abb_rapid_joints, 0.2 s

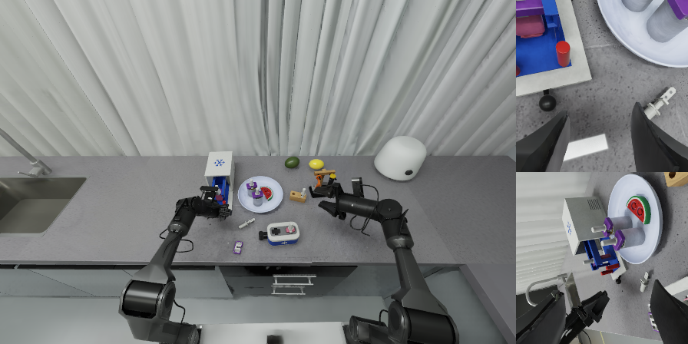R joints -12 78 -71 64 62 13, 356 -184 236, 58 70 -43, -30 -31 -90, 60. L joints -7 91 -77 -19 51 14, 389 186 106, 44 -28 -86, -30 -94 16, 46. Camera -64 31 822, 69 0 -73, -2 -100 -2
T_ROB_R: MoveAbsJ [-11.6,77.9,-70.7,64.2,62.5,12.8], vmax, fine, tool0;
T_ROB_R: g_MoveTo 60.2;
T_ROB_L: MoveAbsJ [-6.9,90.5,-76.8,-19.3,50.7,14.1], vmax, fine, tool0;
T_ROB_L: g_MoveTo 45.5;

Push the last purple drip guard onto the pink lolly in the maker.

T_ROB_R: g_MoveTo 60.5;
T_ROB_L: MoveAbsJ [-14.0,88.5,-71.7,-10.7,52.7,0.6], vmax, fine, tool0;
T_ROB_L: g_MoveTo 45.8;
